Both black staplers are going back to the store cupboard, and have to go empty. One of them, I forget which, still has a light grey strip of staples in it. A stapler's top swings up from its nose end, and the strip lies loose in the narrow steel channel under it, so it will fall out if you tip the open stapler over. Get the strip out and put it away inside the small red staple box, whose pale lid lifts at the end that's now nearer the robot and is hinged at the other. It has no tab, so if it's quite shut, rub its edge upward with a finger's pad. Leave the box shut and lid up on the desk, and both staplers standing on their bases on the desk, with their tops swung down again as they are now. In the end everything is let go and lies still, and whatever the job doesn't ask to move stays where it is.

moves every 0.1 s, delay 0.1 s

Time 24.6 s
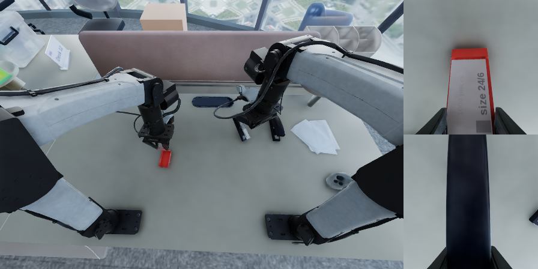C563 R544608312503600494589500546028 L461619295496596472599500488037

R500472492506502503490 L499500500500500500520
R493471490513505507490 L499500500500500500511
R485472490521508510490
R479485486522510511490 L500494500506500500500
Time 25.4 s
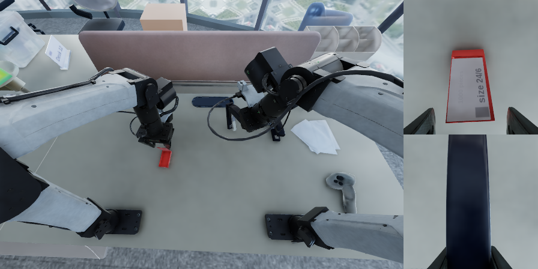C563 R532602308488595530594500535028 L461614296501599487599497487055

R484515489519517505490 L491461497520498502514
R494511492513515503490 L490473498513498503507
R499511495512514501490 L478484496509498503500
R499510500514512501490 L466491495506499503500
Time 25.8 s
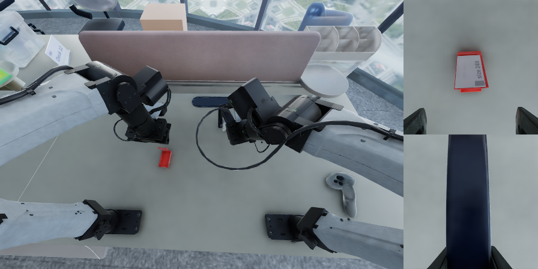C563 R525606306488588545597501525028 L460605296502600502599498488069

R496511499516511502490 L455493492506499502500
R501508498512509500490 L464495494505501502500
R505509496512509500490 L464498492504502503500
R505510495515508501490 L461502491504503503500
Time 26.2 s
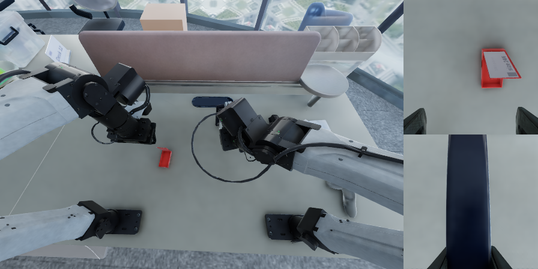C563 R521610306488582557598501519028 L448602295503600506600498491069

R504513492517507501490 L454503490504503503500
R508509493513507500490 L466501493505504502500
R512510491514506499490 L467502494505504502500
R512510489517506501490 L464504494504504502500
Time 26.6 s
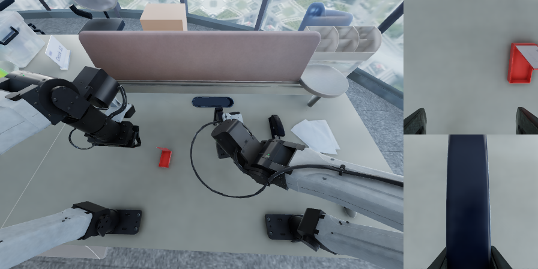C563 R519614303488573567599501517028 L436603293502600509600499492069

R513514483518505500490 L457504492504504501500
R515511487514505499490 L469503494504505501500
R518509486513506498490 L471503493504506501500
R517508485514506500490 L469503493504506500500
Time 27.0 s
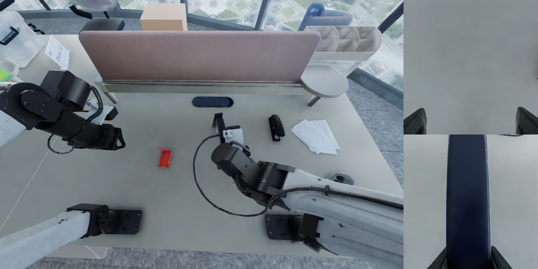C563 R519619298486563577599501517028 L423603292501599512600500493069

R517510480515505500490 L461504491504505500500
R518508485511506499490 L473503493504506500500
R520507484509506499490 L474504493504507500500
R518506481508506500490 L471504493504506500500
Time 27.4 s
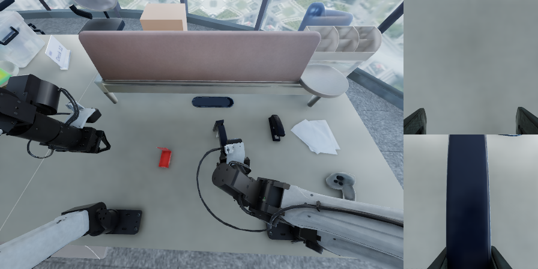C563 R519622292486555582598500517028 L411604291501599514600500493069

R518509475508505500490 L464504492504505500500
R517505483507506501490 L476504494504506500500
R520507479506507500490 L491504497502507500500
R522510471505507500490 L502504499501507499500
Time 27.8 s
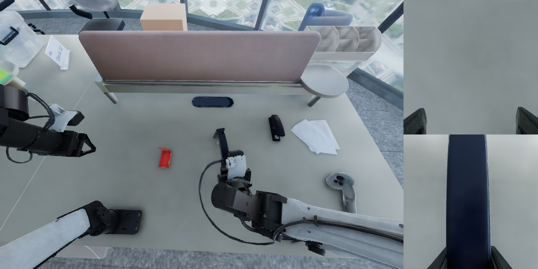C563 R520625284485553584598499518028 L400603289501598518600501492069

R519509476504506501490 L503505499501504499500
R517506490504506503490 L503505499
R516504499504506502490 L502505499
R516504501504504499490 L502505498
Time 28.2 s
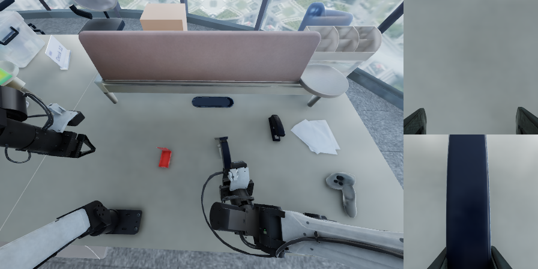C563 R521626278486552584599502516028 L401604289502598518599500489069

R516504501504503497490 L502503498
R515495506502503496490 L502502499
R515486511500503495490
R510485510499501497490
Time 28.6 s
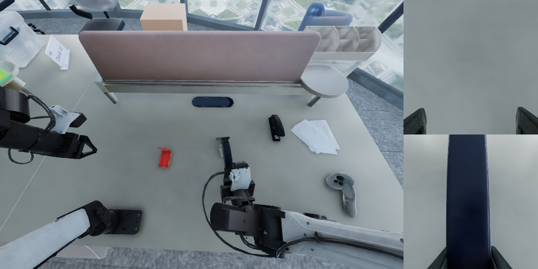C563 R524625278489553584599498514028 L401605289503598518599499489069

R501480510497500500490 L500498500
R495477508495499500490 L500498500
R494475509495500502490
R492479508497500504490
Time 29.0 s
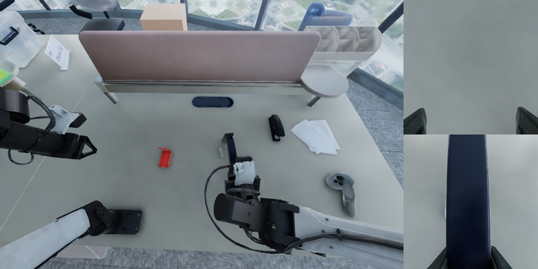C563 R525621280492559581599496513028 L401605289502598518599500488069

R494482507497500503490
R496484506497500501490
R495481506497500502490
R494480506497500503490
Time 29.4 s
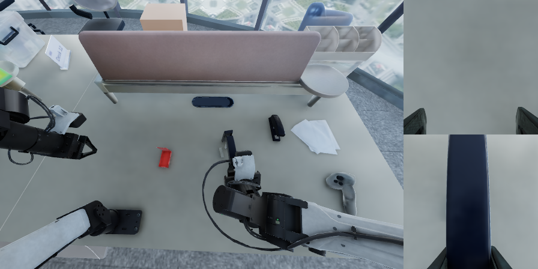C563 R525619281493564577599496513028 L401605289502598518599500488069

R495480507497500503490
R495481507497500503490
R495483506499500503490
R495486505501499504490
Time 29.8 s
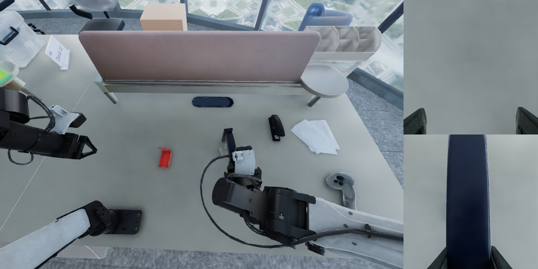C563 R525617282493568573599496513028 L401605289502598518599500488069

R496487505502500503490
R498488505502500503490
R498488505503501503490
R498488505503501503490
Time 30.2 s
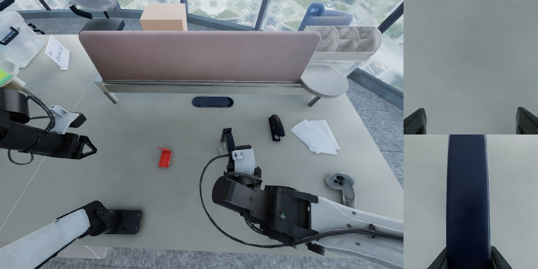C563 R524616282492568573599497514028 L401605289502598518599500488069

R498490505503501502490
R499492504
R500496503
R500497502
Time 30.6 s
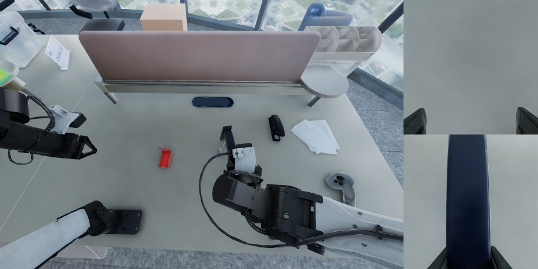C563 R524614282491567574599499513028 L401605289502598518599500488069

R501498501
hold
hold
hold
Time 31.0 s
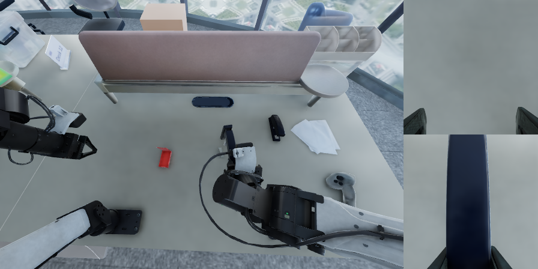C563 R524613283491566575599499513028 L401605289502598518599500488069

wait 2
R507495503494497499490
R514490505489494498490
R520484506483490498490
R518484504478486498490
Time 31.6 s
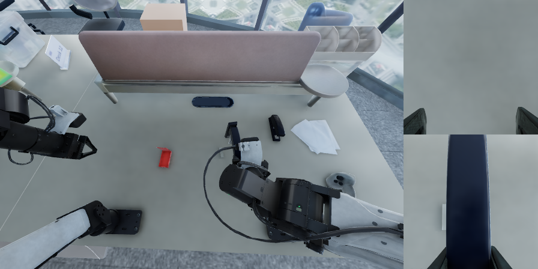C563 R531609286494572570599497511028 L401605289502598518599500488069

R517487504475483497490
R513490504474480497490
R511491505474479497490
R508493506473478498490
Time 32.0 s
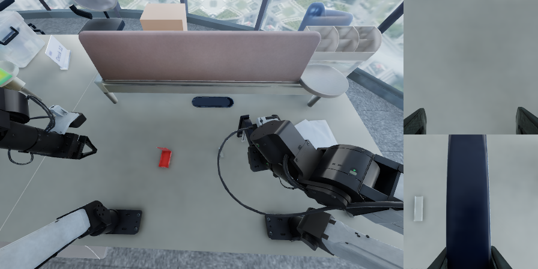C563 R543603290496587550598495518028 L401605289502598518599500488069

R507496508474477498490
R507496510474478499490
R505498512475479499490
R504501513476481499490
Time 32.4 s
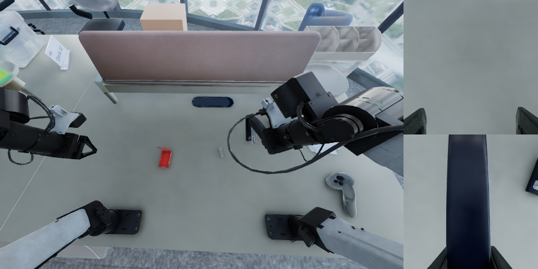C563 R551599295499597523595493532028 L401605289502598518599500488069

R495509518479484500490
R487516523482487500490
R479526525489491503490
R477533523495495506490
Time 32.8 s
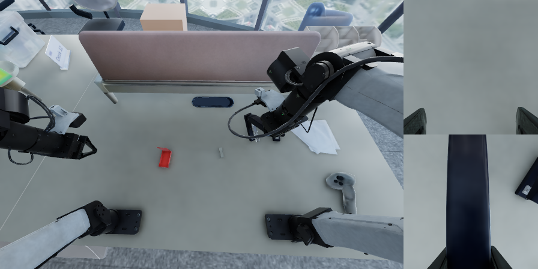C563 R552602304504600507590493544028 L401605289502598518599500488069

R478530517498497507490
R480534512500498509490
R481543507501498510490
R482554501501498510490
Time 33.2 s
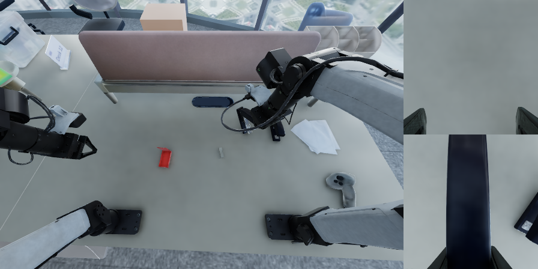C563 R547608316499598520590492544028 L401605289502598518599500488069

R485559493499497509490
R488558487498497509490
R489554484499497509490
R491549481499497509490
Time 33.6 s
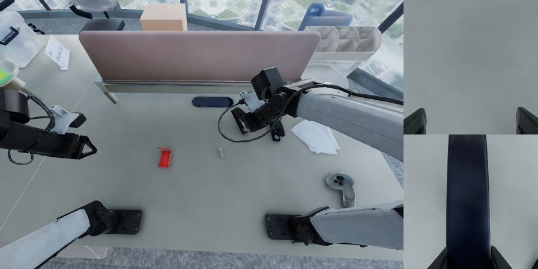C563 R544622320493595532590493543028 L401605289502598519599500488069

R493544479500497510490
R493532478498496508490
R494520478495497507490
R494514480493497505490
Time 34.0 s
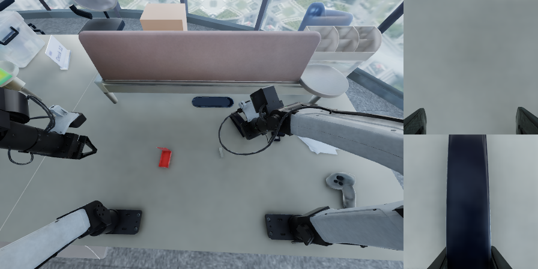C563 R544630320489592538590493543028 L401605289502598519599500488069

R494514481493497505490
R494514481493496505525
R494514481493497505525
R494513482493497505520
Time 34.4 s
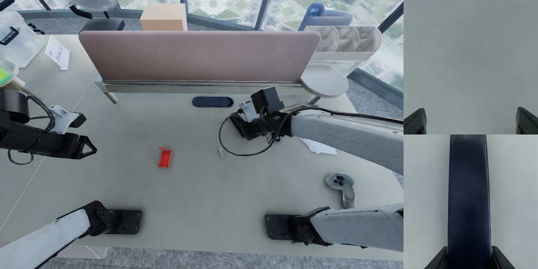C563 R544631318487593535590495544052 L401605289502598519599500488069

R494507490496498504500
R496503495498498502500
R498502497
R499501498
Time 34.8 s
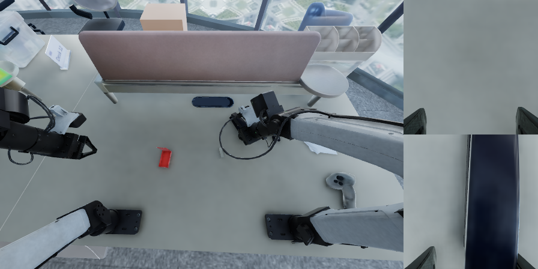C563 R543633315484593532589500546052 L401605289502598519599500488069

R499501499
R500487500
R500474500
R494455501503504501500
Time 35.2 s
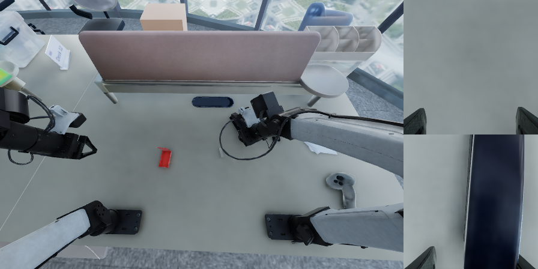C563 R544633311485595526589501546052 L401605289502598519599500488069

R486438509510508503500
R475449503512511504494
R468469494511512503494
R467487487507514501500
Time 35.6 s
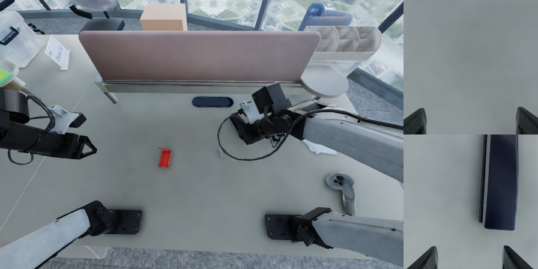C563 R536619309482592534590502543047 L401605289502598519599500488069

R470497484506515500500
R473502481506517500500
R474502481506517500500
R477510485507518501500
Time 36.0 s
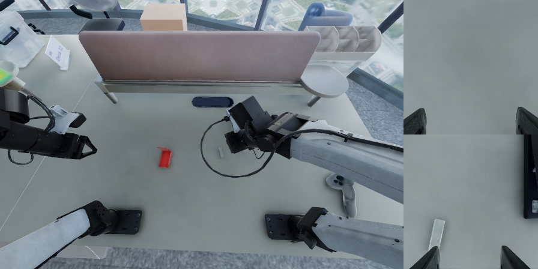C563 R524620301485591538593501536047 L401605289502598519599500488069

R481519491508518501500
R488527492506518500500
R498522496504514498500
R504520501503511497500
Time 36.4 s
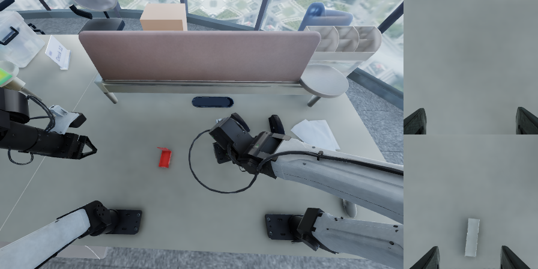C563 R517626297486589544597502526047 L401605289502598519599500488069

R504518505504508498500
R504522503503506497500
R505522501502505496500
R504515502502504497500
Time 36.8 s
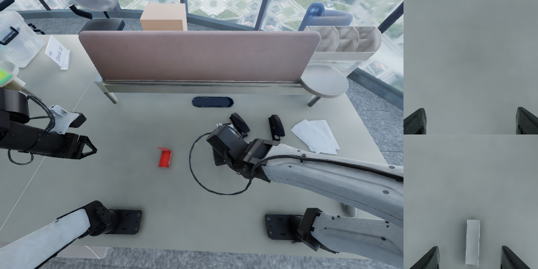C563 R517631297488588546598502521047 L401605289502598519599500488069

R504512502502503497500
R503512502502503497500
R503513502501503497500
R504514502501503496500
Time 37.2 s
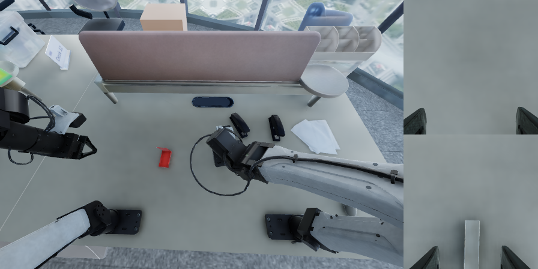C563 R517634297488588546598502521047 L401605289502598519599500488069

R503513502502503497500
R503511502502503497500
R504509502502503497500
R503506502502502497500
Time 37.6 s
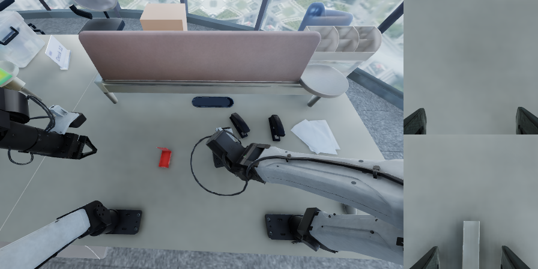C563 R517636297488588546598502520047 L401605289502598519599500488069

R503505502502502497500
R503504502502502497500
R503504502502502497500
R503504502502502497500
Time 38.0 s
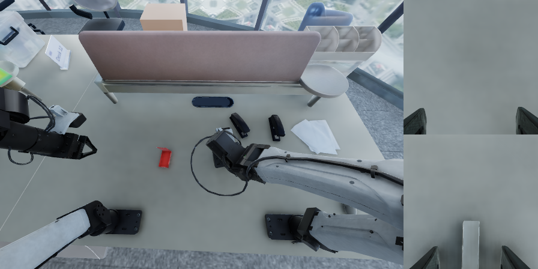C563 R517637297489588547598502520047 L401605289502598519599500489069

R502503502501502497500
R502502502
hold
hold
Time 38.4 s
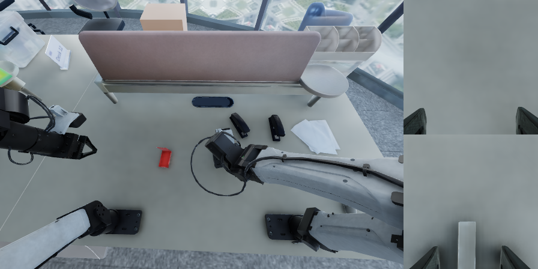C563 R518638297491588548598500519047 L401605289502598519599500489069

hold
hold
R499499501500500500460
R499499501500500500460
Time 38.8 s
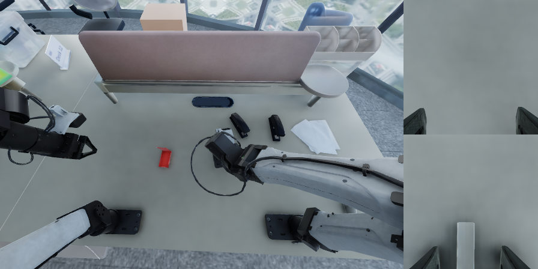C563 R518638298491587548598499519023 L401605289502598519599500489069

R500499501500500500483
R500500500
R499500500
hold
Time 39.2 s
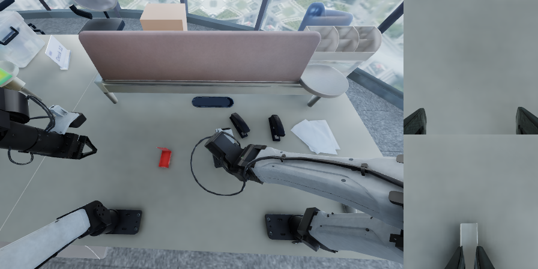C563 R518638298492587548598499518011 L401605289502598519599500489069

R499486500
R499472500
R496453501501501502490
R489435505504503506490
R469431503507506509490
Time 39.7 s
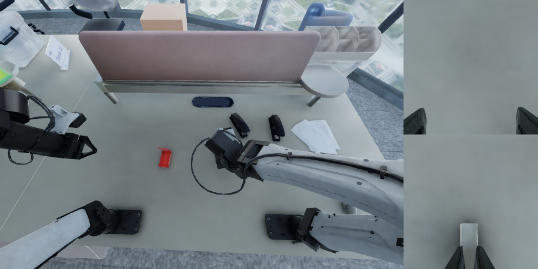C563 R521630296499590543598493518011 L401605289502598519599500489069

R456438497507507508490
R451460491506508507490
R453479491505510506490
R459492489503511504490
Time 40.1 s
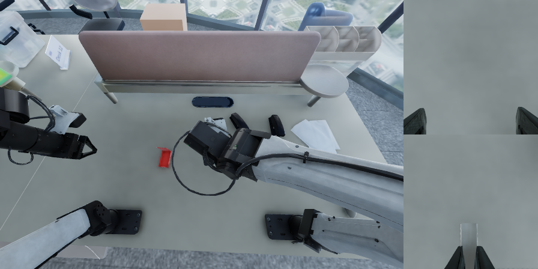C563 R506616293497588547599496514011 L401605289502598519599500489069

R460493489503511504490
R457491490504510505490
R457491490504510505490
R457492489503510505490
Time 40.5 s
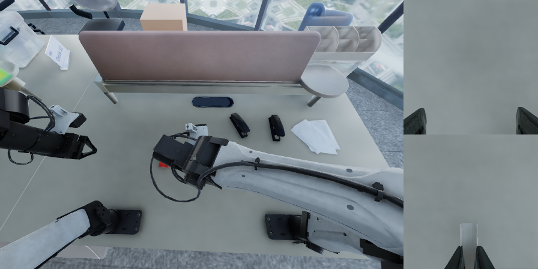C563 R493616288502588547600494507011 L401605289502598519599500489069

R457492488503510505490
R457492489503509506490
R456493489503509506490
R457494490503509505490
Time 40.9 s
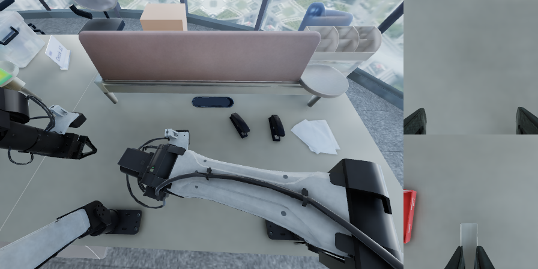C563 R479616283504588547600495500011 L401605289502598519599500489069

R459495491503508505490
R469496494503506505490
R474496497503505504490
R477495499503505504490
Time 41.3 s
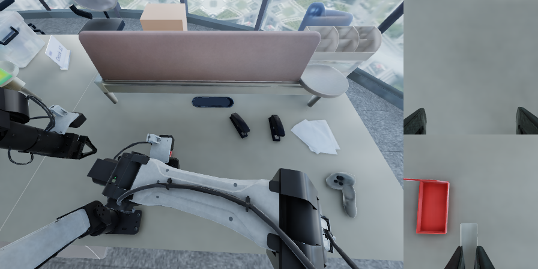C563 R469616281507588547600496494011 L401605289502598519599500489069

R477496500503504504490
R480498499502503503490
R483497499502503503490
R485497499502502503490
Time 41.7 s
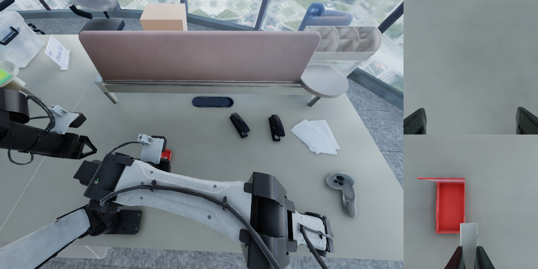C563 R463617281507587548600497491011 L401605289502598519599500489069

R487496499502502502490
R488496499502502502490
R487497499502502503490
R488498499502501502490
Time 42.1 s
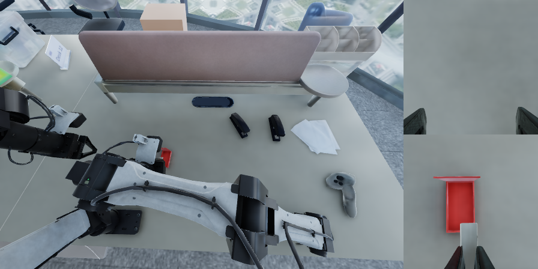C563 R460617281508587548599497489011 L401605289502598519599500489069

R492498499
R494498499
R496496499
R496496499
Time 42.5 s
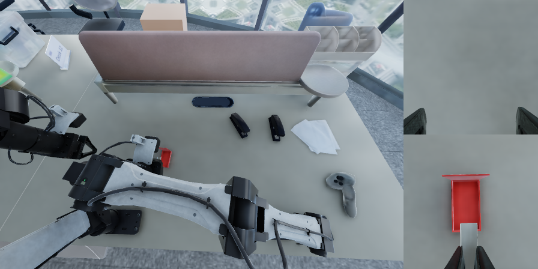C563 R459617281508587548599497488011 L401605289502598519599500489069

R497497499
R497497499
R498498499
R498498499
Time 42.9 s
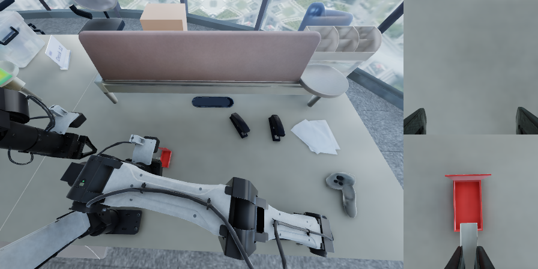C563 R458617280508587549599498488011 L401605289502598519599500489069

hold
hold
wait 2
R500510508
R501521515
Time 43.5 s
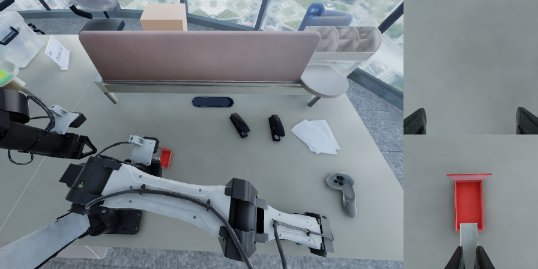C563 R457617281506587550599500488011 L401605289502598519599500489069

R505531520499499499490
R510529525499498498490
R511519527
R510510525
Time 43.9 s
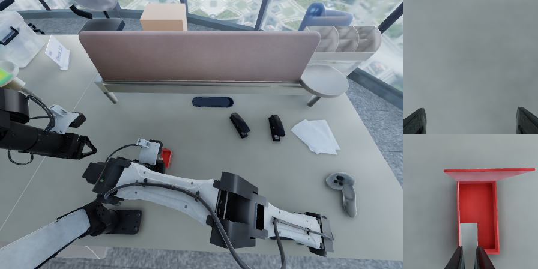C563 R458632286508586550599498488011 L401605289502598519599500489069

R506504516
R505502508499497500490
R503499503
R503498502
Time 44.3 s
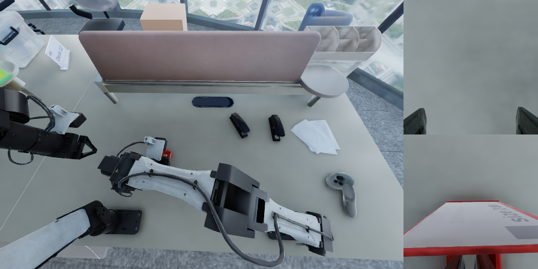C563 R458637290508586550599497490011 L401605289502598519599500489069

R503498502
R503497502
R503497502499499501508
R503497502
